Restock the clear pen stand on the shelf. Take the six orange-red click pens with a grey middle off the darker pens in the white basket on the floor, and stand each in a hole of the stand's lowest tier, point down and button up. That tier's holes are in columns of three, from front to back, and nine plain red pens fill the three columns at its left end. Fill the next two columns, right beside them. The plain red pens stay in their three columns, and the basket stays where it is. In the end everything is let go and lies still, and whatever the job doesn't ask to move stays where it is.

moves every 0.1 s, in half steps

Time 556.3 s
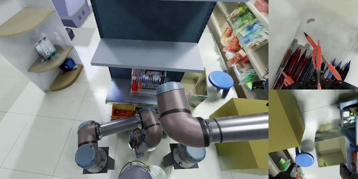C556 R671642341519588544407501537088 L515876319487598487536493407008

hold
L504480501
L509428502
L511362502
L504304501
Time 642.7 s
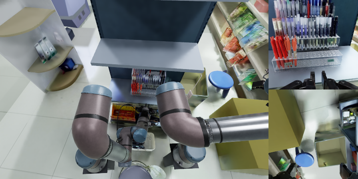C556 R671642341519588544407501537088 L525720360522545587597500476017

L486510489
L493506493
L495502497
hold
hold
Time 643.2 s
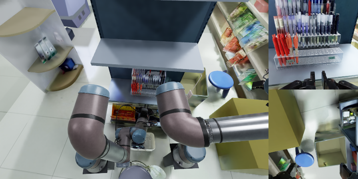C556 R671642341519588544407501537088 L524721359521547586597500476017

hold
hold
hold
hold
hold
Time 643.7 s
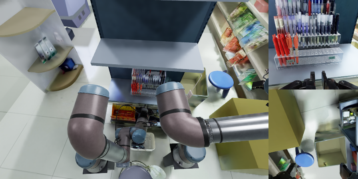C556 R671642341519588544407501537088 L523721359521547586597500476017

hold
hold
hold
hold
hold
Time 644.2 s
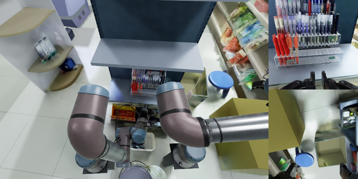C556 R671642341519588544407501537088 L523721359521547586597500476017

hold
hold
hold
hold
hold
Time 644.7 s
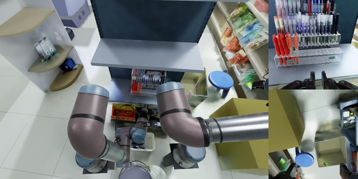C556 R671642341519588544407501537088 L523721359521547586597500476017

done
